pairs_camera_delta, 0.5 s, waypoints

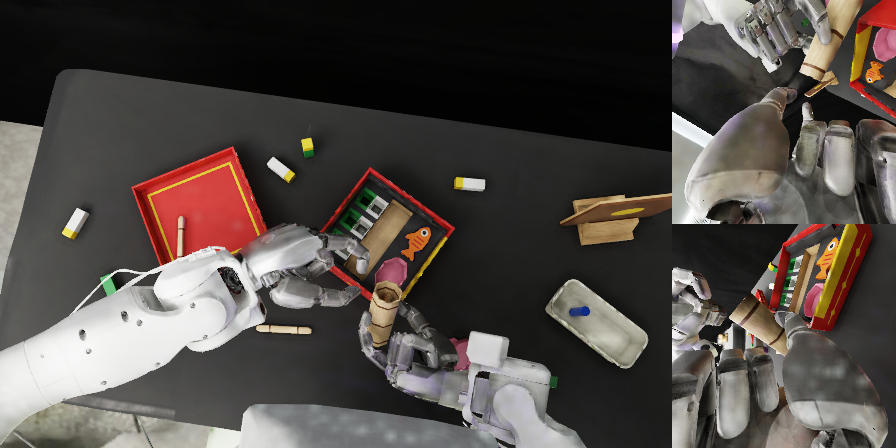R 73 129 870, -39 -84 37, 90 -27 35, 37, tips -51 -72 197, -49 -119 198, -26 -77 96, -8 -80 90, 10 -87 79. L 31 76 803, 84 40 37, 26 -89 37, 20, tips -45 81 192, -44 108 192, -25 79 99, -6 81 93, 14 87 84. Camera 1030, 0 -19 -98

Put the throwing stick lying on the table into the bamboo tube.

R: position x=+0 y=+0 z=+0 rotation rx=+0.0 ry=+0.0 rz=-0.1 grip=-37 thumb thumb_x=+0 thumb_y=+0 thumb_z=+0 ring ring_x=+0 ring_y=+0 ring_z=+0 | L: position x=-7 y=+18 z=+33 rotation rx=+2.3 ry=-6.5 rz=+2.4 grip=+2 thumb thumb_x=+0 thumb_y=+1 thumb_z=+0 index index_x=+0 index_y=-1 index_z=+0
